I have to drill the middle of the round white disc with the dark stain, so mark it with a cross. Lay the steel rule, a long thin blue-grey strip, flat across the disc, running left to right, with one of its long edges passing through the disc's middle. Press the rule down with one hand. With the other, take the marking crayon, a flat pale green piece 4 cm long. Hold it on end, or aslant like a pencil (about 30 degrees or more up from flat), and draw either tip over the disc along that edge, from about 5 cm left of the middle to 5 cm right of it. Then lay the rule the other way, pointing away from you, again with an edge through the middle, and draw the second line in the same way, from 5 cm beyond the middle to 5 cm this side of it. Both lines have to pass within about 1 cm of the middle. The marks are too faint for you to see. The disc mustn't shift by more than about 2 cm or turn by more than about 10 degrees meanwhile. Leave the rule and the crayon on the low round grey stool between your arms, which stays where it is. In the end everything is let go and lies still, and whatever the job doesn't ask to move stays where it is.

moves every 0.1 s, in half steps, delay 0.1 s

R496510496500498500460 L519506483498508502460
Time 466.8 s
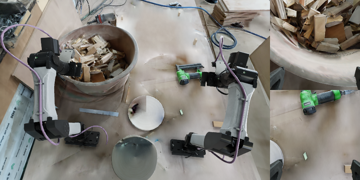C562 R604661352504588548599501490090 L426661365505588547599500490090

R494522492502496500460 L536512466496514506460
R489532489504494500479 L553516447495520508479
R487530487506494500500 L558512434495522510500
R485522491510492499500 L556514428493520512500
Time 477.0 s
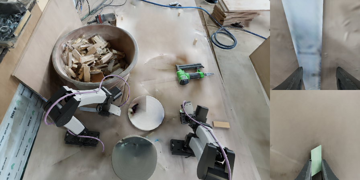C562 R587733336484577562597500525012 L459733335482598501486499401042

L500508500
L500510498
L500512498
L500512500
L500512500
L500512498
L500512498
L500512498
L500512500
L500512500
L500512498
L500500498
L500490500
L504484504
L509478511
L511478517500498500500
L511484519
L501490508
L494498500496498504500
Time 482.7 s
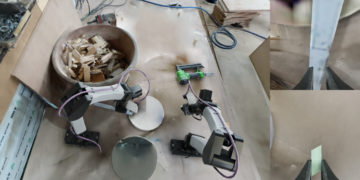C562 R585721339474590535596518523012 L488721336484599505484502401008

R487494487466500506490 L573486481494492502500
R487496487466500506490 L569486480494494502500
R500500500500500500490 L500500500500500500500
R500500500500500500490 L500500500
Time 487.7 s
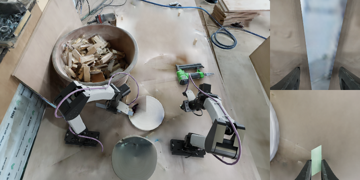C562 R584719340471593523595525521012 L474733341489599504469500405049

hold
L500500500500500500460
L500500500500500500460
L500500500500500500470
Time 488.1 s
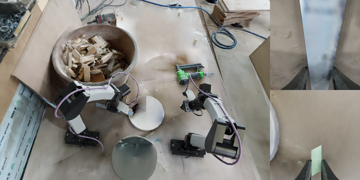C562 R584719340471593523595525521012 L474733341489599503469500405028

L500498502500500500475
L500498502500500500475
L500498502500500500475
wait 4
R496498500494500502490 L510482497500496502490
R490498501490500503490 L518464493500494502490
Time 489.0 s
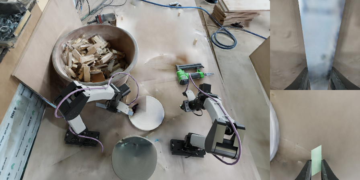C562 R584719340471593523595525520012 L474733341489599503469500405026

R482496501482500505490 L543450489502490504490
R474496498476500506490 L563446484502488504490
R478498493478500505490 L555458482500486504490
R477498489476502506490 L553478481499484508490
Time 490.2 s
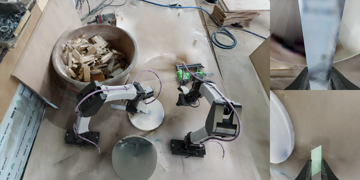C562 R577717343465594498593535513012 L504724337485599503479500402026

R471494482473502510490 L563494480500486506490
R471492480471502510490 L561494478501486508490
R473492482473500510490 L559496480500488506490
R475494480472500508490 L549504479500490506490
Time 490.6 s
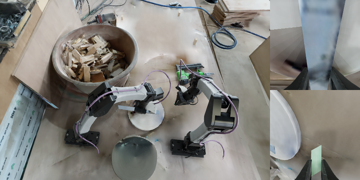C562 R574717344462592488591539509012 L516724336485599503484500401026

R477494477474500508490 L533508482499490508490
R479494477476502508490 L529510488500492506490
R481494479478502507490 L525510488500492506490
R483494479482500505490 L521508487500494504490
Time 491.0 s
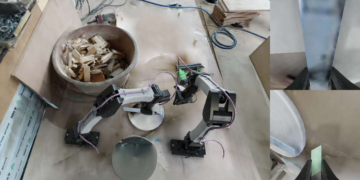C562 R572716344459589481590542506012 L523726334483599502487500401026

R483494479482500505490 L519504489500494504490
R485494479484500505490 L515504489
R483494481480500505490 L509506491
R479494481474500508490 L503510490
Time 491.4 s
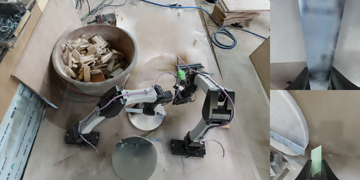C562 R571716344458588478590543504012 L526727334483598502488500401026

R475492482472500508490 L499512490
R477494479474500508490 L501512492
R482492475480500505490 L501510492
R488492475484502505490 L501510492
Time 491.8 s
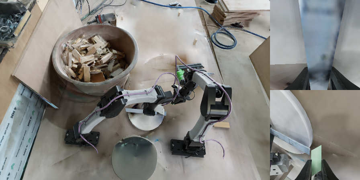C562 R568716345457586472589545501012 L526727334482598502489499401026

R490494477486502503490 L501508492
R491494479488500503490 L501508492
R493496478488500503490 L501508492
R493496482490500503490 L501508492
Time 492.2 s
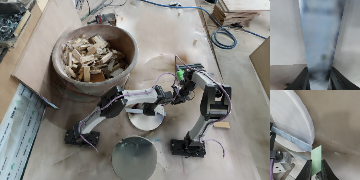C562 R568715343456584470589546500012 L526728333482598501489499401026

R495498486492500503490 L500506496
R497500492
R500502496
hold
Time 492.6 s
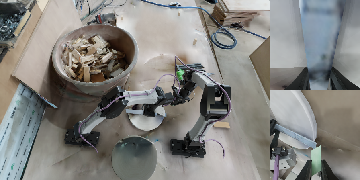C562 R567715342455583466588547498012 L527729333482598502489500401026

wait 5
L502498498
L504498494500502500490
L503500492
L503500490500504500490
L503500492
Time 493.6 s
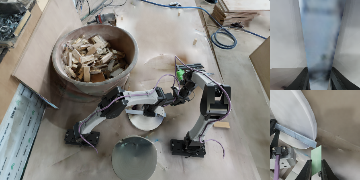C562 R567715342455583466588547497012 L526729332481598501489499401026

L504500496
hold
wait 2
L502500498500502500517
L502500498500502500517
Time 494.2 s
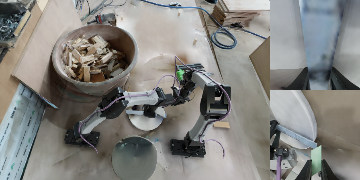C562 R567715342455583466588547497012 L527729331481598502488499401026

L502500498500502500515
L502500500
L500498502
L500494502
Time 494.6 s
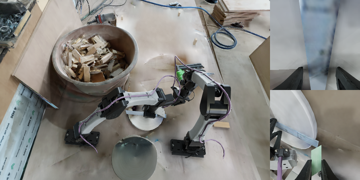C562 R567715342455583466588547498012 L527729331481598502488499401042

R482500499 L494464502505502490500
R464502498 L488436503509504479500
R460502497 L486424503510504475500
R440502496 L480422507514504465500
R426502497 L479438511517504459500
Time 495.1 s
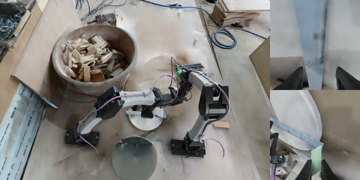C562 R563716341456583465588547500012 L523725330485599503487501401042

R422500499 L473458510518506461500
R416498499504506500490 L477468515519506457500
R416498501504508500490 L479472521521506453500
R422496503504508500490 L481474523519504455500
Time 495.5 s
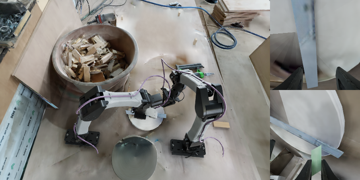C562 R551717340457583463589546502012 L515721328499600508484508402042

R418496503502510502490 L484470525521504453500
R414496505502510502490 L486470525523504448500
R416496509504510502490 L485472523521504453500
R411496514504508502490 L485468523521504451500
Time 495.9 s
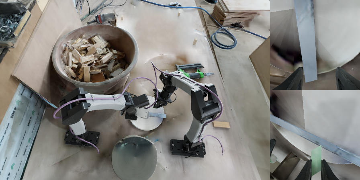C562 R539717337458583463589545502012 L505722328514598514484516403042

R407496516504510504490 L487468523521506449500
R413496518504508504490 L485470519519506453500
R411496514504508504490 L485468515519508451500
R409494514504508504490 L487468515521508449500
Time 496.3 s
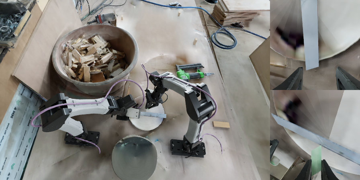C562 R526718337459583463589545502012 L497721329530593521486526404042

R411494514504508504490 L485470513519508453500
R419496513504506504490 L507476516516506463500
R431500516504504504490 L531482520512506471500
R441500518504502504490 L539490520509506477500
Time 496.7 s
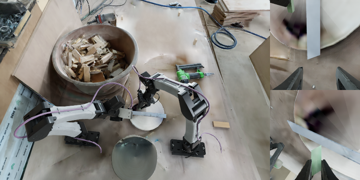C562 R514719337459583463589545502012 L492721330544586526489533406042

R455498515504502504490 L531494516507504484500
R475498512504504506490 L527498514505502486500
R488500507504504506490 L527498514505500486500
R494502506504504504490 L527500514505500486500
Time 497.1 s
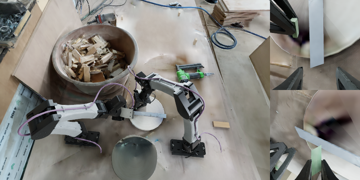C562 R510720337459584463589545503012 L495723331546585526488535407042

R498502502502504504490 L523496513505500486500
R502500504502506504490 L519490511505500486500
R506500504504506504490 L517484509505502486500
R508498503504506504490 L514484507505500488500
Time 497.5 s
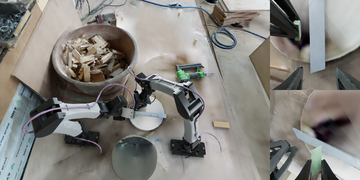C562 R510722336460583462590544502012 L496724332547584526488535407042

R504492508506506506490 L512486507503500488500
R499486512506506508490 L512486507503500488500
R495480514508504507490 L510488505503500490500
R493478512508504507490 L508488503503500492500
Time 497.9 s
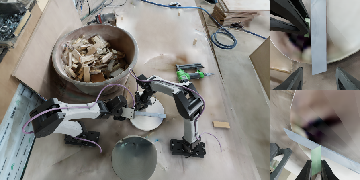C562 R512724335460583462590543501012 L497724333549583527489536407042

R493478512508504507490 L506488504502500494500
R493478512508504507490 L504490502
R495480510506504506490 L502494502
R497488508
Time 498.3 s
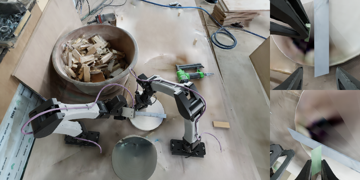C562 R512722336458583464589545502012 L498723333551581527490537408042

R500496502
R500502500
hold
hold
